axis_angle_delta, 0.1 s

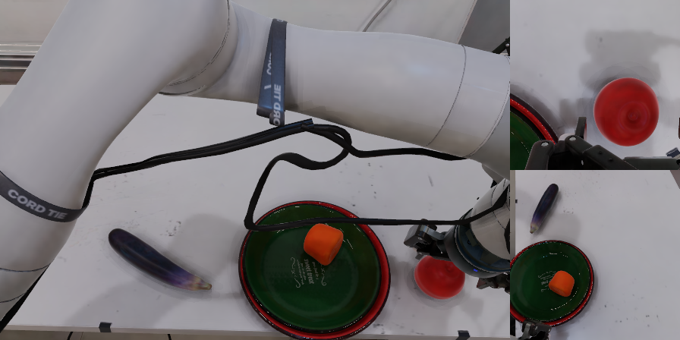R 505 -319 72, 26 -1 -97, -4 -100 0, 87. Camera 141 -191 627, 55 31 -77, 48 -88 -1

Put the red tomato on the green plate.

position: 0.7 0.0 -3.1; rotation: 0.08 0.99 0.08 0.2; gripper: 8.8
